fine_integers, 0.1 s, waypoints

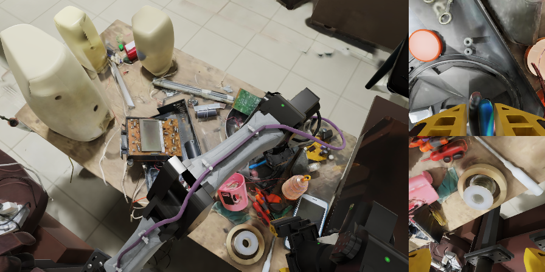R 242 -128 168, -1 37 -93, -73 -63 -25, 71. L 468 -39 88, 13 -15 -98, -66 -75 2, 18. Camera 150 0 757, 37 20 -90, 48 -88 0
24156,-12768,16772,-25534,11138,2225,7147,46785,-3877,8753,28450,-10604,2732,1839

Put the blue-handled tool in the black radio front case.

24091,-12750,16696,-25478,11226,2336,7212,46729,-4598,7498,28063,-10871,2476,0
